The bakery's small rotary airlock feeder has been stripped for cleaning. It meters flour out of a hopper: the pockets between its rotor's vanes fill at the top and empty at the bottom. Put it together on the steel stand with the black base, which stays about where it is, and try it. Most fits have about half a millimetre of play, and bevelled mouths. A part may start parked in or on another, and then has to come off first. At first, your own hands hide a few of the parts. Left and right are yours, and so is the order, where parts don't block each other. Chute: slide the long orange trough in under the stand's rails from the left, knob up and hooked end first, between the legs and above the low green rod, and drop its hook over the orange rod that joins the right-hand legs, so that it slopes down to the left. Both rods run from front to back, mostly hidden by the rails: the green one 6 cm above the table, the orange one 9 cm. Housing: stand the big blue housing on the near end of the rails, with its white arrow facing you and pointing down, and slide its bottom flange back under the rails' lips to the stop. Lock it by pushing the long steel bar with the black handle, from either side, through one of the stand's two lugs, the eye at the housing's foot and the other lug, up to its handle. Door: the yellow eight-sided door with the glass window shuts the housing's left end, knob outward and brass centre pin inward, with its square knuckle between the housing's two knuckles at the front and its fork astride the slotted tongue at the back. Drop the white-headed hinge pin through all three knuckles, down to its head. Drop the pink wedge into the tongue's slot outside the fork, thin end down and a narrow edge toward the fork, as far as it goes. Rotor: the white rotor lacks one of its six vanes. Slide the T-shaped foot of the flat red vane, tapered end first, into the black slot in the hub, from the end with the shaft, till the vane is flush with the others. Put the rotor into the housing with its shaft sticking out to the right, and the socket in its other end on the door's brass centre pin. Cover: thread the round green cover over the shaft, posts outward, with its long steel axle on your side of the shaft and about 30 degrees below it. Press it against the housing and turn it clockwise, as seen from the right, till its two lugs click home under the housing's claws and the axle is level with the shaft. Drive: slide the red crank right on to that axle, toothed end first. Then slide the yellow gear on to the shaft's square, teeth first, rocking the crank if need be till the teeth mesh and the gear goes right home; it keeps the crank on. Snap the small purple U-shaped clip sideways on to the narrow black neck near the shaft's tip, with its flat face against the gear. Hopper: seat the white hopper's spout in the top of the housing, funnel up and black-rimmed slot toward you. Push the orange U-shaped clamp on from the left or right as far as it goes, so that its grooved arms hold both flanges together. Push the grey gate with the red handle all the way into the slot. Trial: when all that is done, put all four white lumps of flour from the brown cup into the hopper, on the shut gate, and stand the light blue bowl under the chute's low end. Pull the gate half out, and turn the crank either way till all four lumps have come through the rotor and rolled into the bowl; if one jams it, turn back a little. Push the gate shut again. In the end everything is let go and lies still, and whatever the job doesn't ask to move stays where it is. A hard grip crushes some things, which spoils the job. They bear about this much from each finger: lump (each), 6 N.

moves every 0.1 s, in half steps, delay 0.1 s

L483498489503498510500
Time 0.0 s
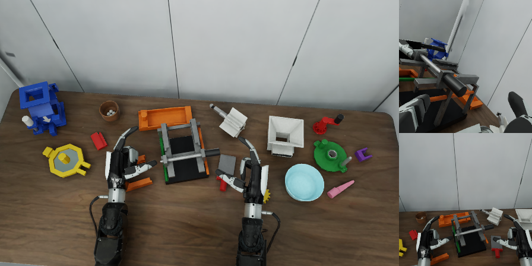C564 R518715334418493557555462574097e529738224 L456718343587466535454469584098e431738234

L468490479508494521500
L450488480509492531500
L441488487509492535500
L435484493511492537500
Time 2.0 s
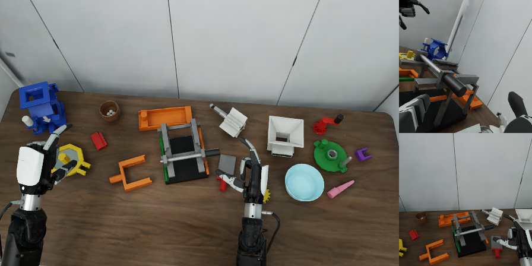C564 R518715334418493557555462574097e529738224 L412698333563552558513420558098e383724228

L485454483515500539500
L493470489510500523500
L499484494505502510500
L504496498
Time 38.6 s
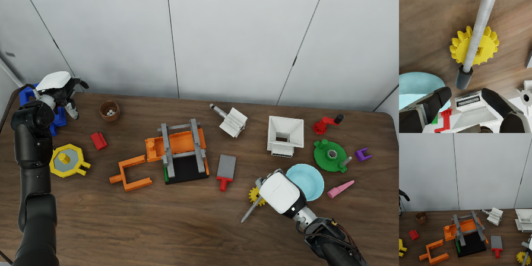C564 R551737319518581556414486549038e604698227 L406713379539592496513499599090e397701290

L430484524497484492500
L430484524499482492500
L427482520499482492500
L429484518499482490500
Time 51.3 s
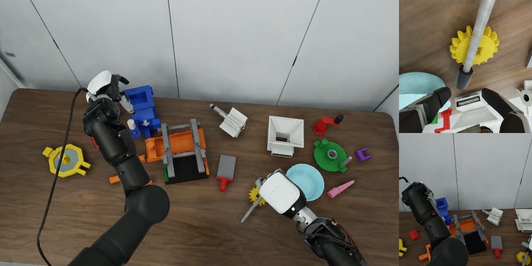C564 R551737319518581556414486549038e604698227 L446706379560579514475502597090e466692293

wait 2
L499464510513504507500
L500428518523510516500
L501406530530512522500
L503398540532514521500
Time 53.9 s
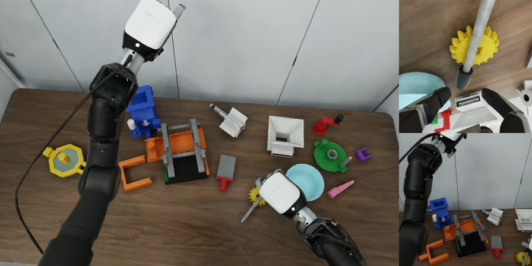C564 R551737319518581556414486549038e604698227 L479649390516578561572449547091e437685305

L513580491495522531500
L503584490492520529500e426500502
L492570497494512523500
L478572500492508521500
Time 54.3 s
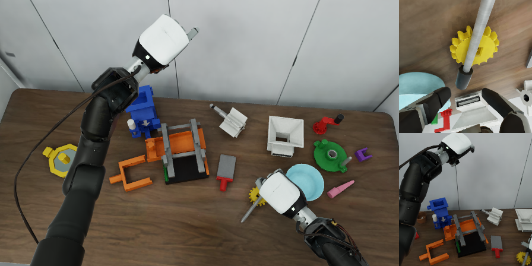C564 R551737319518581556414486549039e604698227 L483662387510581557587464535091e427685306

L477576492490510519500
L471586492488510523500
L476562498491504515500
L470558497491504513500
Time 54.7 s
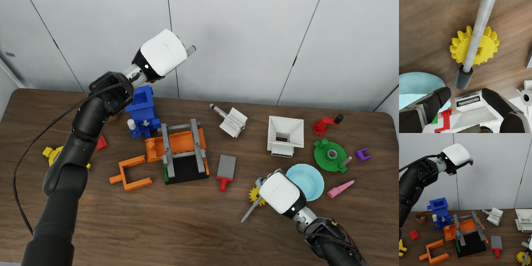C564 R551737319518581556414486549039e604698227 L480674386505585552592476530091e417683305

L467562491489506511500e447488492
L457576492487506515500
L462558499491500513500
L459554495489500511500
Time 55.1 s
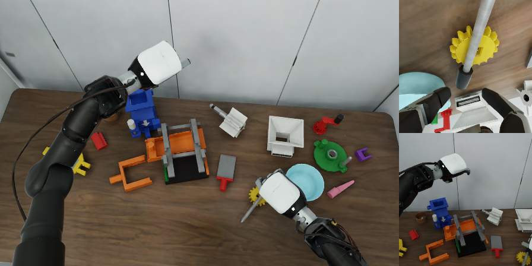C564 R551737319518581556414486549039e604698227 L475684384501589546595485527091e409681304

L459558487487502509500e453482492
L449566488485502513500
L456548498491498511500
L457544494491498507500
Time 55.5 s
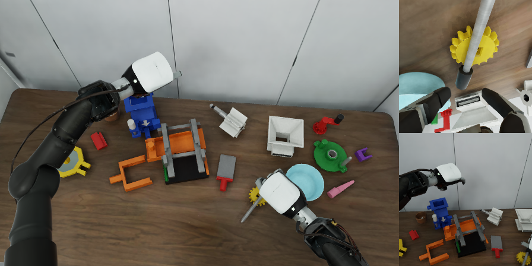C564 R551737319518581556414486549039e604698227 L468694382496592539596492526091e402679303

L453550486486500505500e459480487
L445560485485500509500e455476488
L447546494491498511500
L458530498492496505500
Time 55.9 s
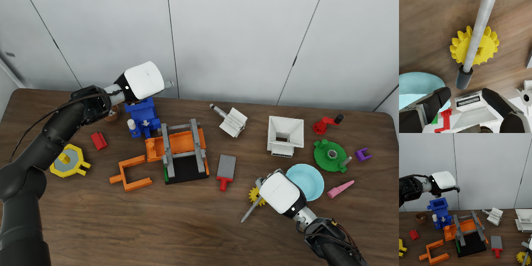C564 R551737319518581556414486549039e604698227 L461703379493595532597498525091e396676301

L467524493492498503500
L467526491492498503500e475476492
L469526493494498504500e477474494
L470518499496496504500
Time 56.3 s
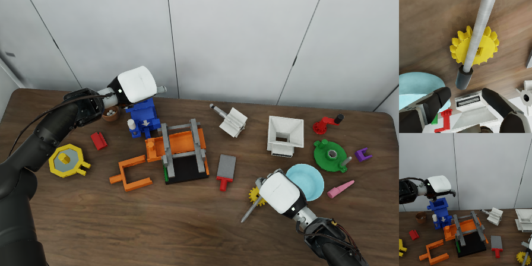C564 R551737319518581556414486549039e604698227 L456707377493596527597500526091e392674300

L478512498
L482510500498498502500
L484512497496498502500e490472499
L484514495e488466501
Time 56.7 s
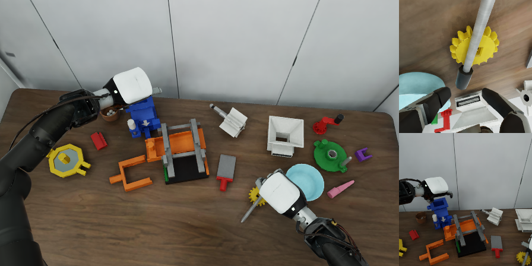C564 R551737319518581556414486549039e604698227 L453709377492596525596501527091e390672299

L476512500498498504500
L482506502
L492504501
L494502503e500488502
